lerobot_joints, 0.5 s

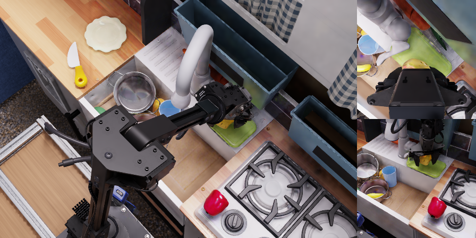R joints 1 16 22 12 43 -51, 335 26 33, 13 14 -98, 69 -73 -1, 41. Camera 26 -168 844, 28 29 -92, 73 -69 0
{"j1.pos": 0.7, "j2.pos": 16.4, "j3.pos": 21.8, "j4.pos": 12.4, "j5.pos": 43.5, "j6.pos": -51.0, "grip.pos": 77}

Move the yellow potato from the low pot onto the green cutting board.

{"j1.pos": 2.3, "j2.pos": 20.3, "j3.pos": 18.9, "j4.pos": 11.3, "j5.pos": 41.9, "j6.pos": -49.4, "grip.pos": 68}
